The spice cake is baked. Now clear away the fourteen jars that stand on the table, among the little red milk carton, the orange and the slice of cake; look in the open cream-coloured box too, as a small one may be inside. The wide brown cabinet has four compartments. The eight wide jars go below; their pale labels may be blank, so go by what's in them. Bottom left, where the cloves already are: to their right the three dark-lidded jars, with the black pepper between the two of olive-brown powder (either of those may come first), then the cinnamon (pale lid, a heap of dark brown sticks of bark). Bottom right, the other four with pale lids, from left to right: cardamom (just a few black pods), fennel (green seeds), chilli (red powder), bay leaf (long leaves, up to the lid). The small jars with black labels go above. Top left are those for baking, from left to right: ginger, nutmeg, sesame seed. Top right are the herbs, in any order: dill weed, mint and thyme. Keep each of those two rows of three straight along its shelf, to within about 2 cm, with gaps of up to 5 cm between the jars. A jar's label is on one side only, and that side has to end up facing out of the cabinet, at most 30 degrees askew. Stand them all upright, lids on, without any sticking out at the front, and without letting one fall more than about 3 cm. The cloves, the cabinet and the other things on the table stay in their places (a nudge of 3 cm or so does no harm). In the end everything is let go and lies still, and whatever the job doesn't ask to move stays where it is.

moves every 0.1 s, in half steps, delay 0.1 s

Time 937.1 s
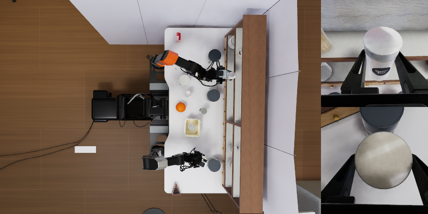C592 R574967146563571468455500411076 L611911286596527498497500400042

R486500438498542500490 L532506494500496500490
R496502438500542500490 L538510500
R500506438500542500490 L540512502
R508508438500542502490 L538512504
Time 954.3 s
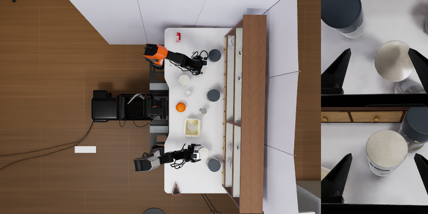C592 R572967161586550503504500400092 L577965310564577497493502400092

R486504480502476492500 L532500548498532500500
R488506480502478492500 L532504550498530500500
R488510478502478492500 L530504550496530500500
R490512478502478490500 L528506550496530500500
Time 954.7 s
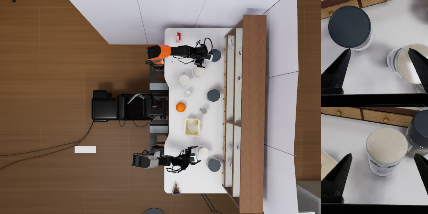C592 R569967160587545522525500403092 L583965318561576479466501406092

R492518476504480490500 L526506546496526498500
R494524476506480492500 L524506540496524498500
R498522480504490498500 L512504524498514500500
R498522480504492498500 L510504520496510500500
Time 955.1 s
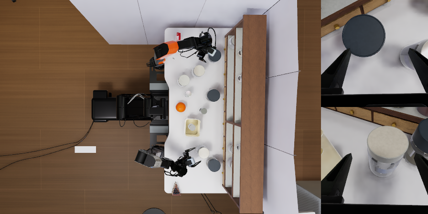C592 R568970157586538535538500407092 L588966326558575468451501413092

R496518488506482492500 L510502516496516498500
R498520486506490496500 L510502518498508500500
R500522484504494498500 L508504514496508500500
R498516492504490496500 L506502512496510498500
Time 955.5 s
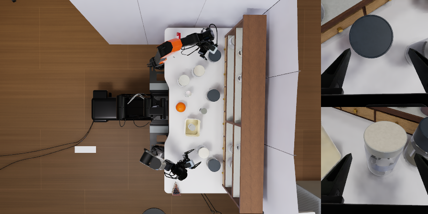C592 R568972156584533544546499411092 L589966328557573462443501418092

R498516490506492498500 L506504512496508500500
R496516490504492498500 L506504510496508500500
R496516490504490496500 L506502512498508498500
R498512492504494498500 L504502510
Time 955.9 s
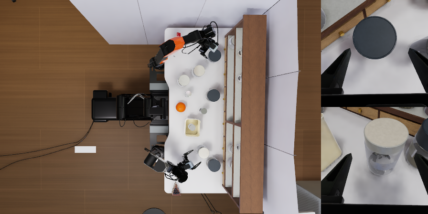C592 R567974155581529550553498415092 L591967330555572458438501422092

R500512492506496500500 L502502506498504500500
R498508496504494496500 L502500504496506500500
R498506496 L502500504
R498504498
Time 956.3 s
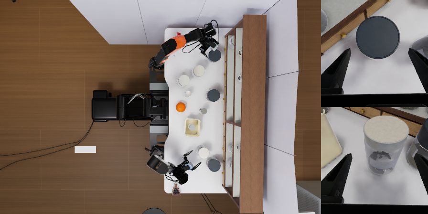C592 R567975154580526554556499417092 L592967332554571455435501424092

hold
hold
hold
hold
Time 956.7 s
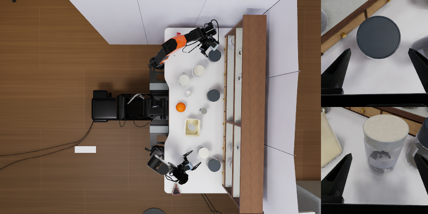C592 R567975154580526554556499417092 L592967332554571455435501424092

hold
R514512506 L506514494
R528524512 L514528486
R540538524 L522542478
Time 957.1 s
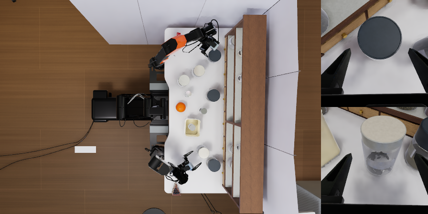C592 R570976154581525553555497417092 L593968331555570455436501423092

R546546530 L524550472
R542546532502496506500 L522546474
R536542532504496506500 L518538478
R522530524504496504500 L512526486
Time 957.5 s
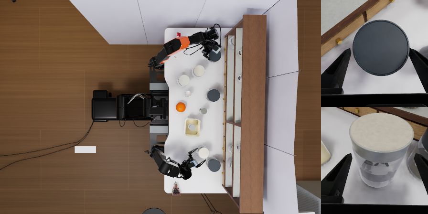C592 R577981157581524553555497417092 L597976327555571455435501424092

R512524516 L506516490
R506516508502500506494 L502508494
R504506504500500504494 L502504496
R502500504500500500474 L500504498500500500478
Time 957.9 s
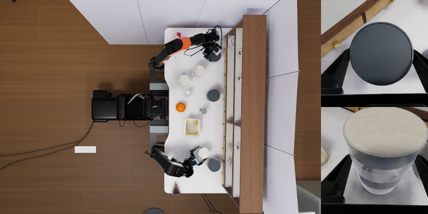C592 R579985160580526554556500417089 L599978326554571454435501424092

R502498502500500500476 L500502498500500500478
R502492502500500500485 L500490498500500500487
R502488502500500500485 L500478498500502500487
R500476502500500498485 L500466498500496500487
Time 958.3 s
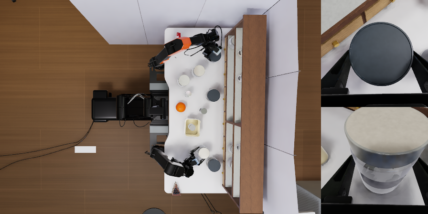C592 R579985160580527554556501417079 L598978326553571454435499424084

R502464502 L504458500500490498490
R504458504498502496490 L504466498502484496490
R506460508496504494490 L504476498502484496490
R506466510496502494490 L502484496502488496490
